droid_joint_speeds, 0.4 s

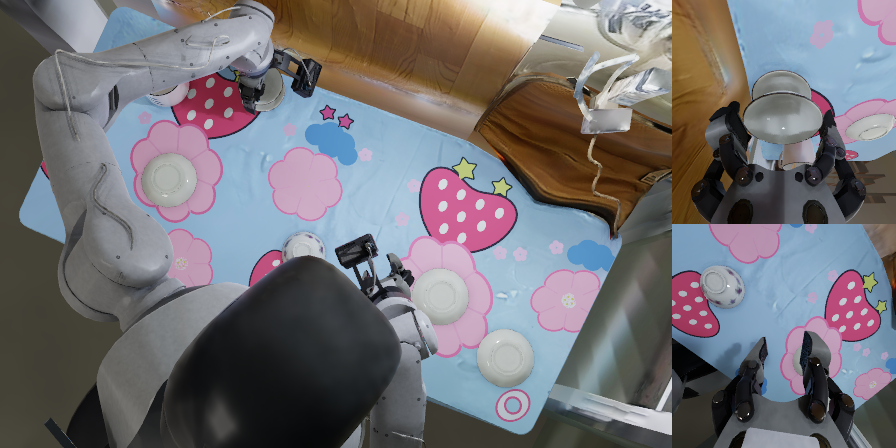R joints -82 -73 49 -122 -79 -26 78, 292 17 130, 31 45 -84, 93 -32 17, 47. L joints 41 -25 -27 -79 39 -44 -56, 371 455 68, 0 0 -100, -87 -49 1, 99. Camera 149 -18 1470, 10 11 -99, 74 -67 0

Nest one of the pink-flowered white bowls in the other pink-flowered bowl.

[0.24, -0.16, -0.35, 0.27, 0.09, -0.14, 0.15, 0.61, -0.01, 0.00, 0.02, 0.01, 0.00, 0.00, 0.01, 0.34]
